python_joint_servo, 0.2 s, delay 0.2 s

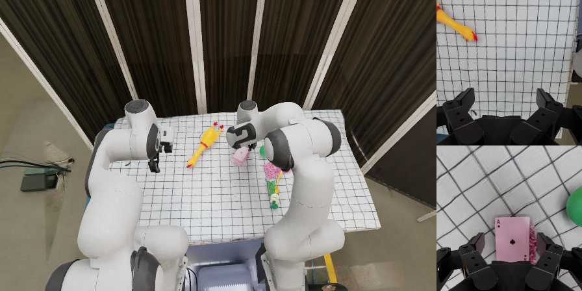R joints 6 25 7 -125 -8 150 8, 548 -121 48, 2 -2 -100, -55 -84 1, 72. L joints 1 -41 0 -155 0 113 46, 326 257 298, 0 0 -100, -100 0 0, 85. Camera -198 30 1210, 54 -1 -84, -3 -100 0
right.servo_j([0.107, 0.436, 0.120, -2.178, -0.145, 2.618, 0.139])
right.gripper.move(0.072)
left.servo_j([0.019, -0.717, 0.003, -2.697, 0.002, 1.975, 0.804])
left.gripper.move(0.085)

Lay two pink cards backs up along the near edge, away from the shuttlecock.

right.servo_j([0.084, 0.435, 0.137, -2.173, -0.111, 2.595, 0.080])
